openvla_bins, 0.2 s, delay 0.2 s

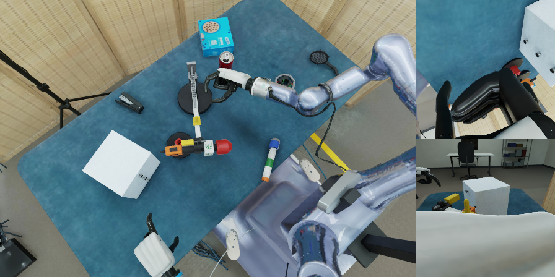R 6 -141 773, -82 57 -2, -56 -79 25, 33, tips -24 92 116, -43 117 139, -30 76 72, -48 78 65, -63 79 55. L -142 284 738, 19 -44 88, -66 -72 -22, 105, tips 16 66 138, 28 158 139, 28 79 84, 44 75 72, 59 76 62. Camera 920, 0 -30 -96

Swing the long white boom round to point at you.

123 135 128 125 124 127 71 128 128 128 128 128 128 128 128 128 128 128 128 128 128 128 128 128 128 128 128 128 255 128 128 128 128 128 128 128 128 128 128 128 128 128 128 128
